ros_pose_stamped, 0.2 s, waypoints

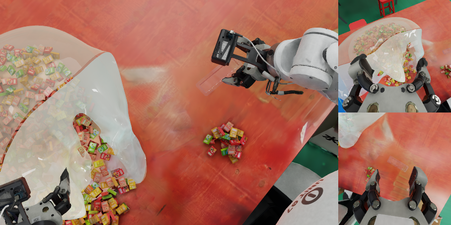R 399 -162 189, 53 27 -81, 49 -87 3, 83. L 460 331 291, 79 -25 -56, -31 -95 0, 120. Camera 253 157 1203, 15 -13 -98, -66 -75 0
right_pose: {position: {x: 0.3987, y: -0.1619, z: 0.1888}, orientation: {x: -0.918, y: -0.245, z: -0.304, w: 0.065}}
right_gripper: {position: 0.0830}
left_pose: {position: {x: 0.4601, y: 0.3310, z: 0.2911}, orientation: {x: 0.872, y: -0.137, z: 0.465, w: 0.071}}
left_gripper: {position: 0.1202}

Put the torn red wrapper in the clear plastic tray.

right_pose: {position: {x: 0.3861, y: -0.1423, z: 0.1726}, orientation: {x: -0.917, y: -0.283, z: -0.271, w: 0.068}}
right_gripper: {position: 0.0720}
